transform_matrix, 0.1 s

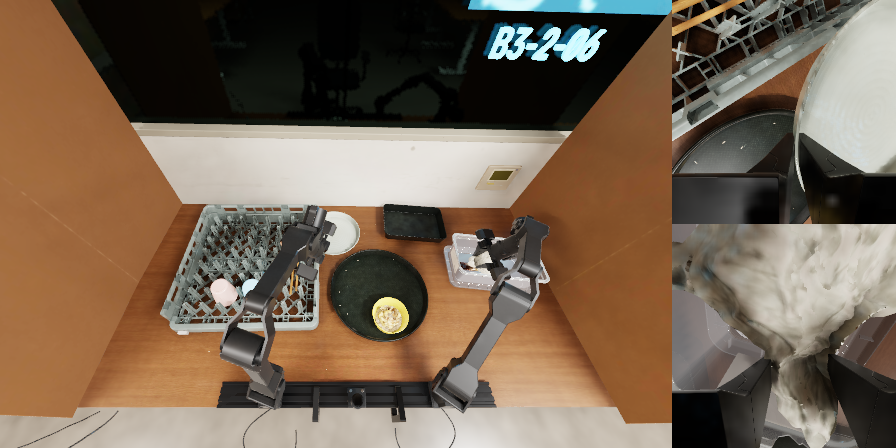R 414 -468 87, 18 27 -95, -97 -10 -21, 34. L 378 108 187, 42 -21 -89, 80 -38 46, 2. Camera -77 79 901, 63 -2 -78, 0 -100 2
right matrix: 0.150 -0.972 0.179 0.414 -0.958 -0.097 0.271 -0.468 -0.246 -0.212 -0.946 0.087; gripper: 0.034
left matrix: 0.429 0.801 0.417 0.378 0.903 -0.377 -0.205 0.108 -0.007 0.465 -0.886 0.187; gripper: 0.002

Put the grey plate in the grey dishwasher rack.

right matrix: 0.140 -0.977 0.162 0.413 -0.955 -0.090 0.283 -0.468 -0.262 -0.194 -0.945 0.079; gripper: 0.049
left matrix: 0.429 0.802 0.416 0.378 0.903 -0.377 -0.205 0.108 -0.008 0.464 -0.886 0.187; gripper: 0.000
